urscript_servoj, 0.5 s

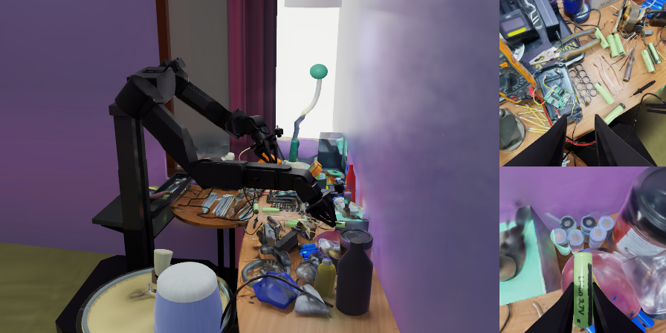R joints -50 16 4 -41 -13 -7 51, 685 -387 101, 62 -17 -77, -28 -96 0, 17. L joints 50 -15 -67 101 45 40 -71, 466 -38 175, 46 -37 -81, -54 -84 7, 28. Camera 570 -1825 810, -10 93 -34, 99 11 0
servoj([-0.8730, 0.2789, 0.0681, -0.7090, -0.2298, -0.1180, 0.8946]) # right
rq_move(211) # right
servoj([0.8750, -0.2559, -1.1663, 1.7710, 0.7887, 0.7014, -1.2411]) # left
rq_move(183) # left

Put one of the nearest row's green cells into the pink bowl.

servoj([-0.9010, 0.2908, 0.0675, -0.6377, -0.2302, -0.1063, 0.8732]) # right
rq_move(255) # right
servoj([0.8399, -0.1619, -1.2118, 1.6144, 0.7951, 0.5789, -1.1024]) # left
rq_move(180) # left
